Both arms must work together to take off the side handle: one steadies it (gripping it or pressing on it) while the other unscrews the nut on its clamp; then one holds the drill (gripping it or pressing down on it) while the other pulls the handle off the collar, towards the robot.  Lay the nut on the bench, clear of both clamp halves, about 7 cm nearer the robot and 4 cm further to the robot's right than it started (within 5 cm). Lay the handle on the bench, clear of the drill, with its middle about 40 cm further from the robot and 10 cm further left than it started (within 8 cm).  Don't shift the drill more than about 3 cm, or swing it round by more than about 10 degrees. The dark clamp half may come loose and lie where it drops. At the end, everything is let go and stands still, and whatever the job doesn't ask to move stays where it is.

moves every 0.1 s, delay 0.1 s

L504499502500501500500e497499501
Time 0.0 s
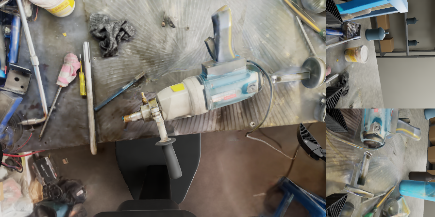C592 R595650245467559574592503540106e585657145 L402613241521526594597502478105e394638117

L515498506500505499500e490495502
L530497511500511497500e481489505
L545496514499515494500e472483509
L558497514497519491500e464477514
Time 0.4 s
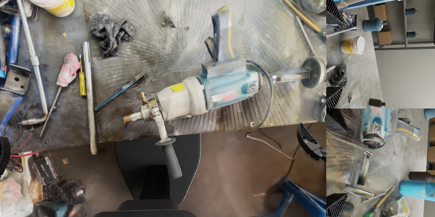C592 R595650245467559574592503540105e585657145 L414611245534525591594498465105e387634120

L567499511495521489500e459473521
L573502507492522485500e458471527
L577506501488522482500e457468534
L576512496483521480500e459467542
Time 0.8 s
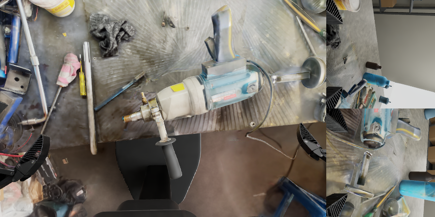C592 R595650245467559574592503540105e585657145 L440610247561523576579479443105e374624129

L573517491477519480500e462468550
L567524487472515480500e467471556
L561532484468512483500e474475559
L555541480464510486500e480479562
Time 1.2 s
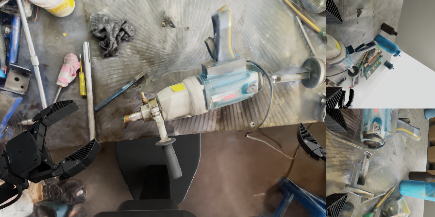C592 R595650245467559574592503540105e585657145 L468617243583524550553439441105e360612150

L549548476462508490500e487484563
L541555472461505495500e493489560
L534558466463504500500e498494556
L527556461466504503500e502498550
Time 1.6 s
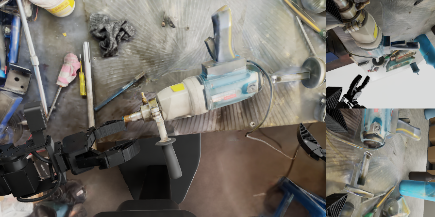C592 R595650245467559574592503540105e585657145 L488640231589538523543411484105e356606177

L521550460470504504500e505501543
L513543464476503505500e506501535
L507533472482502505500e505502525
L504519482489501504500e504502515
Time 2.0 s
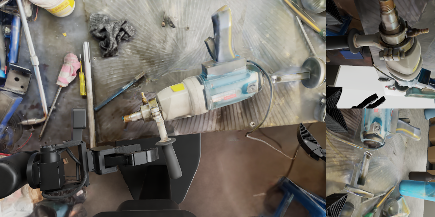C592 R595650245467559574592503540105e585657145 L494656217587549505548413511105e358606191

L502508493496501502500e502501506
L501501498
hold
hold
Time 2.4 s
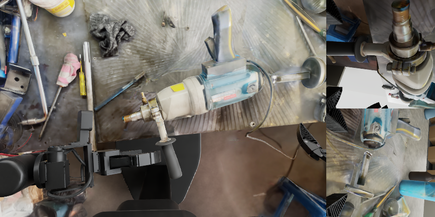C592 R595650245467559574592503540105e585657146 L494659214586552501551415516105e359606195

hold
R498499502500499500500e500500501
R493498507502496499500e501502505
R485495514504492499500e502504511
R477492520506489498500e503505517
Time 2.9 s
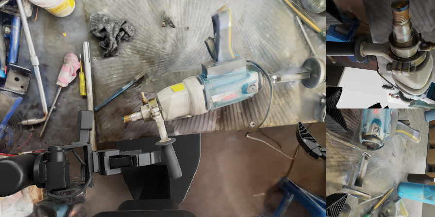C592 R593649247464558573590501543105e586658147 L494659214586552501551415516105e359606195

R470489526508485497500e505506523
R462485530509481496500e506506529
R454481531511479495500e507506534
R446477531513476494500e506505537
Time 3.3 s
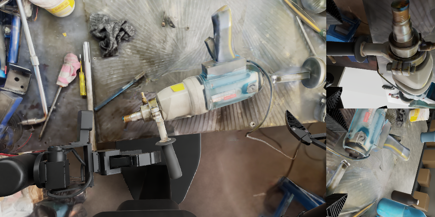C592 R581644258451552570578490562105e588660156 L494659214586552501551415516105e359606195

R441475529515474494500e506503540
R436472525517472492500e507500543
R432470518518471491500e507497545
R429470511518470490500e507493547
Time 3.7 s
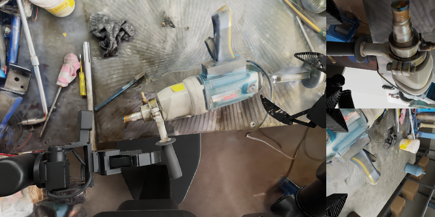C592 R556634270432545558547466582105e591660172 L494659214586552501551415516105e359606195

R429472504519470489500e507489547
R430475497520469488500e506486546
R433480489520469488500e506482545
R437485482520469487500e506479542
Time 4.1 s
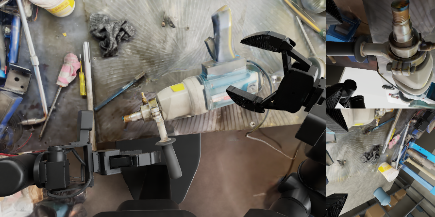C592 R524622270418546534497436577105e595655192 L494659214586552501551415516105e359606195

R443492477519470486500e506476540
R451498474519471486500e506473536
R459504471518472487500e506472531
R469510471516474487500e506470527
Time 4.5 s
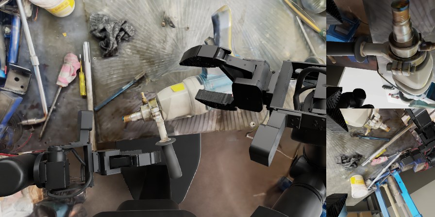C592 R503621260418556513455424547105e598645207 L494659214586552501551415516105e359606195

R477515472514475487500e507469524
R486518474512476487500e506469521
R494521476511478488500e506470516
R500522479510481489500e507471512
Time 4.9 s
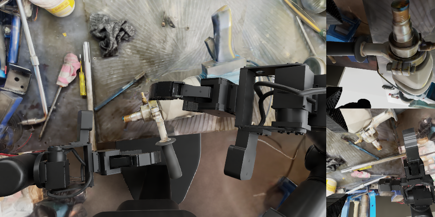C592 R496628249428570497431429513105e601633215 L494659214586552501551415516105e359606195

R505521482508483489500e506473509
R509520485506484490500e505475507
R512518487505486491500e506477505
R514516490504488493500e506480502
